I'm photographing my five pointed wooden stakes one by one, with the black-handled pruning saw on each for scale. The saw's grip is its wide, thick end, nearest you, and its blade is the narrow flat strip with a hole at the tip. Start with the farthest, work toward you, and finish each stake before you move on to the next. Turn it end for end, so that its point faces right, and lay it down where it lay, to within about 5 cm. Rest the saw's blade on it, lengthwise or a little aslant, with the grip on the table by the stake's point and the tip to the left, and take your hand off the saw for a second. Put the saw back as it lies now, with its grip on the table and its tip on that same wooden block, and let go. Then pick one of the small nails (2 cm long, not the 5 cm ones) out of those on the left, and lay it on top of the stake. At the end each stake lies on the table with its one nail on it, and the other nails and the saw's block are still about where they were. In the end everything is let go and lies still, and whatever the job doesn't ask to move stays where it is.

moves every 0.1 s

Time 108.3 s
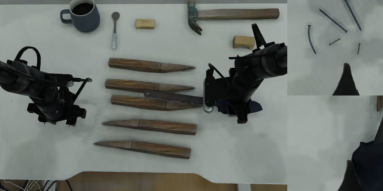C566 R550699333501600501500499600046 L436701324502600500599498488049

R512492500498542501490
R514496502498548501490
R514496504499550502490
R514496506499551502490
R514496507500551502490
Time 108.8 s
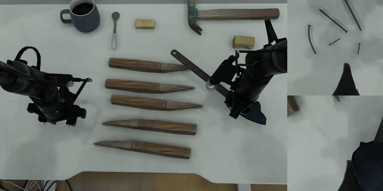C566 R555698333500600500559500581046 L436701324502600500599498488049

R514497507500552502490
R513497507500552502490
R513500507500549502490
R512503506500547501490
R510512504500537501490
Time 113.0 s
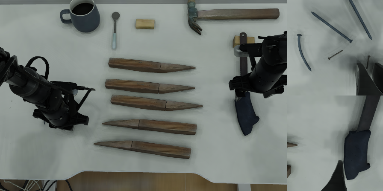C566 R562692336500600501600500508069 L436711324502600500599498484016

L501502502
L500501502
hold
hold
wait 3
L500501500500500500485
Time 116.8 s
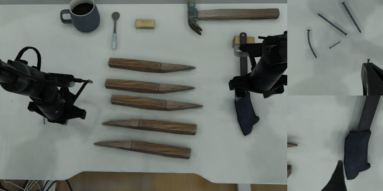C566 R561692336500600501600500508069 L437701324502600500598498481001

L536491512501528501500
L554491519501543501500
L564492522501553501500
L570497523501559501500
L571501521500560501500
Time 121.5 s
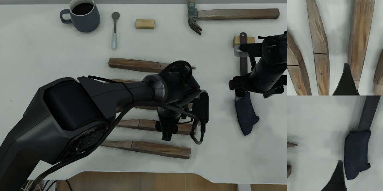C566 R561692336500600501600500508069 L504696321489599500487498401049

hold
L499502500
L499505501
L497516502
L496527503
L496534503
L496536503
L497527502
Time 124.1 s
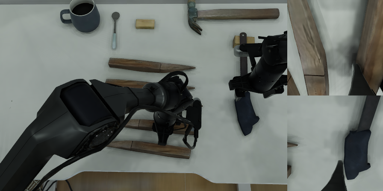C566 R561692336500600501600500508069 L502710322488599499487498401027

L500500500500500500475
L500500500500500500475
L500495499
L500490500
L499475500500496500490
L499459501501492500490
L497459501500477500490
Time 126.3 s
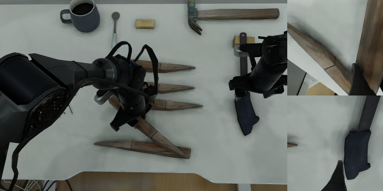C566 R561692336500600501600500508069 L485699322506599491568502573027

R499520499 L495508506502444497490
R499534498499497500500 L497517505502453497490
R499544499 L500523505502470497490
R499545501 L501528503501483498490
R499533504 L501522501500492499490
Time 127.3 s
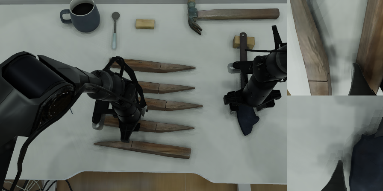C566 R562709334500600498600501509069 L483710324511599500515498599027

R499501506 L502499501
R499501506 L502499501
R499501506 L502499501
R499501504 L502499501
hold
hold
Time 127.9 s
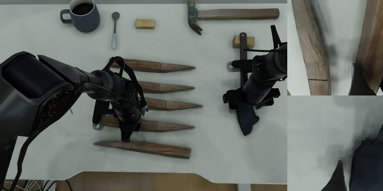C566 R561709335500600499599500510069 L483710324511599500514498599027

hold
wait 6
R500500500500500500460 L500500500500500500523
R500500500500500500460 L500500500500500500523
R500500500500500500460 L500500500500500500519
R500500500500500500460
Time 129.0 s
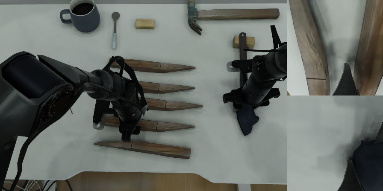C566 R561709335500600500599500510046 L483710324511599500514498599048

R500500500500500500460
R500500500500500500460
hold
R500496500 L499497500
R500491500 L500493500
R499478498500497500490 L499482500500501500500
R498464497500495500490 L498471501500503500500
R494465491499484500490 L487471500499514501500
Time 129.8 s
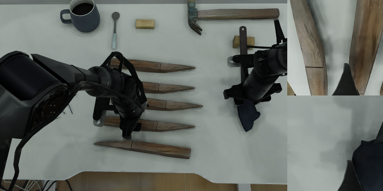C566 R561703337500600502599500513046 L485704325513599501515497599049

R491472484498474500490 L476478498499525503500
R487485477498463499490 L462489497499542505500
R484492474498457499490 L453496497500553505500
R482496474499453499490 L448499498500561505500
R482497476500452500490 L446500499501564505500
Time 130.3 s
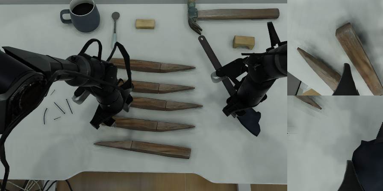C566 R555698329500600499579501561046 L470701327509600495568497573049

R482497478501452500490 L446499499501565504500
R482496479501451500490 L447499499502565504500
R482496478501452500490 L448499499502565503500
R482497478501451500490 L448499500503565503500
R484500479501455500490 L448499502504566502500
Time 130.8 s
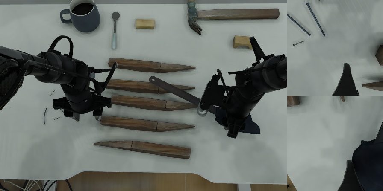C566 R548698322500600499530501596046 L452701327501600492600499502049

R486502481501459501490 L449499504504566501500
R490511486501470501490 L450499504504565500500
R494519490500480501490 L451499504504565499500
R498525493500491500490 L456499503503559499500
R500527494499496500490 L461499502503553499500
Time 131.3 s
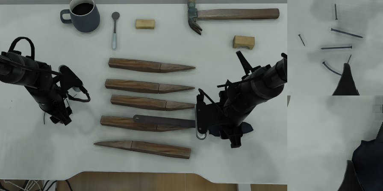C566 R543704318498600500489500599046 L430701330500600497560498420049

R501519496 L474499500502536499500
R501512498 L485499499501523499500
R500505500 L494499498501510499500
L498499497500504500500
L499499497
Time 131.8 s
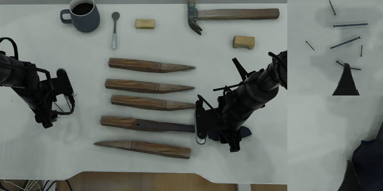C566 R543709317499600500488500599046 L425701331501600499537498407049

L499498497
L499498497
L499499496
L500499496
L500499497
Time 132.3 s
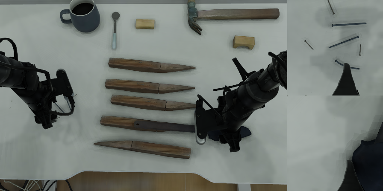C566 R543709317498600500488500599046 L425701330501600498537498407049

hold
hold
hold
hold
R500499500500500500524
R500499500500500500524
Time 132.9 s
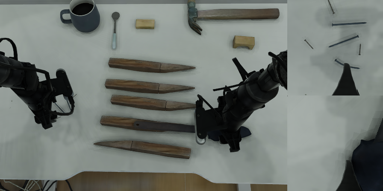C566 R543709317498600500488500599048 L425701330501600498538498407049

R500499500500500500521
hold
R500494500
R500489500
R500473500
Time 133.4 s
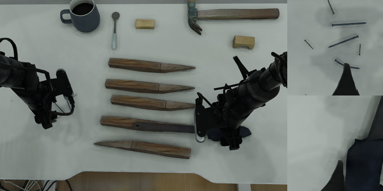C566 R543706318497600502488498599069 L425701330501600498537498407049

R501461497
R503465494
R504475491497501498500
R505488490497501498500
R505495490497500498500
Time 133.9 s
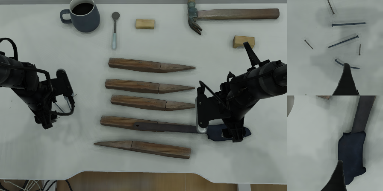C566 R542695320497600503489497599069 L425701330501600498537498407049

R504499491497500498500
R504501492
R504501492
R503500493
R503500494
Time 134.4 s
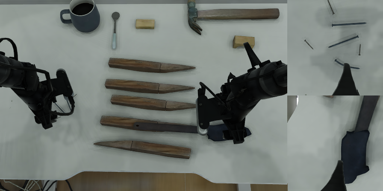C566 R543695318498600501489499599069 L425701330501600498537498407049

R502500496
R501500498
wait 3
R500503500
R500506499
R500517498500499499500
R499529497500498498500
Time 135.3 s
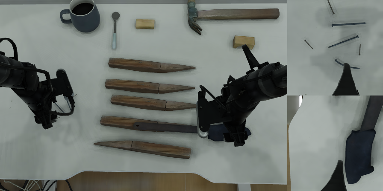C566 R543697316500600499488501599069 L425701330501600498537498407049

R499536497
R498538499
R498528503
R497519505
R496510507503500501500
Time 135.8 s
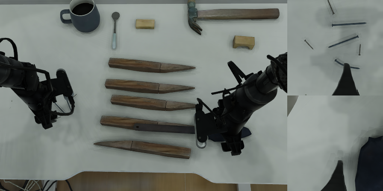C566 R544708314502600498487503599069 L425701330501600498537498407049

R496505507503500501500
R496503507
R496503506
R496503505
R496503505
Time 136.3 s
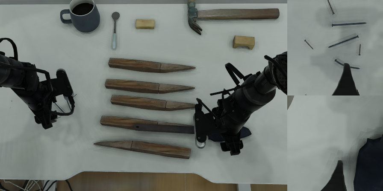C566 R544709315502600499487501599069 L425701330501600498537498407049

R497502505
R498501503
R499501502
hold
hold
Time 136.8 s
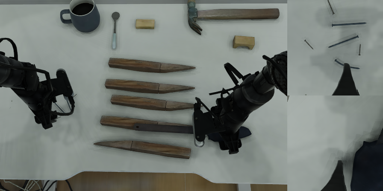C566 R543709316501600500487500599069 L425701330501600498537498407049

hold
hold
R500500500500500500460
R500500500500500500460
R500500500500500500460
R500500500500500500460
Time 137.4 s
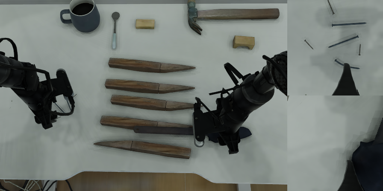C566 R543709316501600500487500599046 L425701330501600498537498407049

R500500500500500500460
R500500500500500500460
R500495500
R500490500
R501476500500501500490
R501464501500503500490
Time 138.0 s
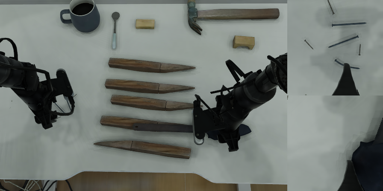C566 R542705318500600502486498599046 L425701330501600498537498407049

R507466502498512500490
R511474502497520500490
R517486507497532500490
R519492514498542500490
R520495520499549501490
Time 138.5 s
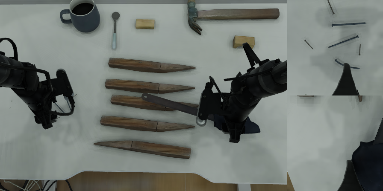C566 R547698321501600500520500598046 L425701330501600498537498407049

R520496522500551501490
R521498521499551501490
R521499519499551501490
R521499519498551501490
R521499519499551502490
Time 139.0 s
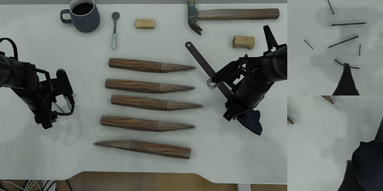C566 R555698330500600501578499563046 L425701330501600498537498407049

R520501518499550502490
R519503517499548501490
R515511513499538501490
R511519509499528501490
R507524504499516501490
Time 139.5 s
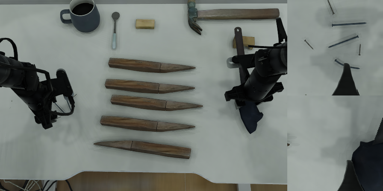C566 R561703335500600500599500515046 L425701330501600498537498407049

R503525503500509501490
R501517504501505500490
R501510504501503500490
R501503504
R501500503
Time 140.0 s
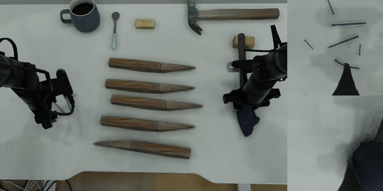C566 R561709335500600499600500510046 L425701330501600498537498407049

R501499502
R501499502
R501499502
R501499502
R501499502
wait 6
R500500499500500500524 L500500500500500500467
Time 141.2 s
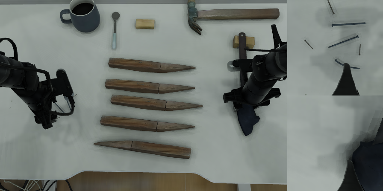C566 R561709336500600500600500509048 L425701330501600498537498407042

R500499499500500500524 L499500500500500500467
R500499499500500500520 L500502500500500500480
L500504500
R500493500 L500512499500498500500
R500487499 L500520499500497500500
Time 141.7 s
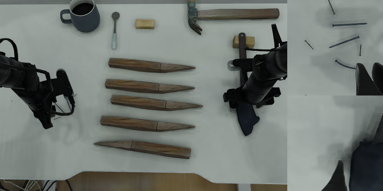C566 R561708336500600501600500509068 L425702330501600499538499408016

R500468499 L500526498500497500500
R500452496 L500528498
R501456493 L500521499
R501468492 L500515500
R500486491497500500500 L500509501
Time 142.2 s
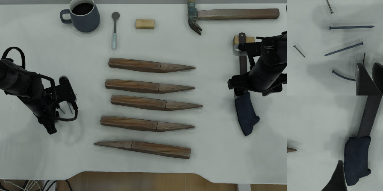C566 R561692338500600503600500509068 L425709329501600498540498409016

R500495491497500500500 L500508502
R500500492 L500508502
R500500492 L500508502
R500500493 L500507503
R500500493 L500505504
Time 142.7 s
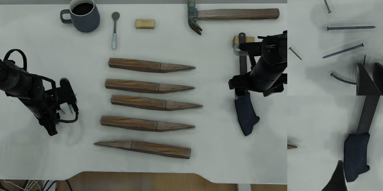C566 R562692337500600502600500509068 L425711328501600498540498409016

R500501495 L500504504
R499501497 L500503504
L500503504
L500503504
L500502503
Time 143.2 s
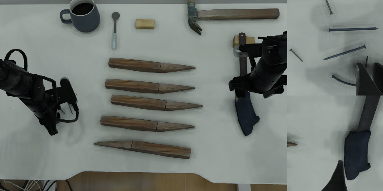C566 R562692336500600501600500509068 L425712329501600498540498408016

L500501502
hold
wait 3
L500501500500499500485
L500501500500499500485
hold
